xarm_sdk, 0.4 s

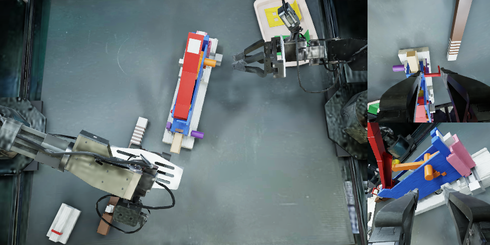R 128 -126 139, 7 97 -24, 73 -21 -65, 31. L -84 77 132, 30 -7 -95, 32 95 3, 23. Camera -199 8 874, 24 0 -97, -4 -100 -1
right.set_servo_cartesian([127.8, -126.5, 139.1, -110.2, -46.5, 11.0])
right.set_gripper_position(439)
left.set_servo_cartesian([-84.0, 77.1, 132.0, 178.1, 17.6, 160.6])
left.set_gripper_position(325)

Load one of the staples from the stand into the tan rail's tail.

right.set_servo_cartesian([127.8, -126.3, 139.2, -110.1, -46.7, 11.0])
right.set_gripper_position(440)
left.set_servo_cartesian([-57.2, 33.5, 126.0, 178.6, 18.3, 162.4])
left.set_gripper_position(289)
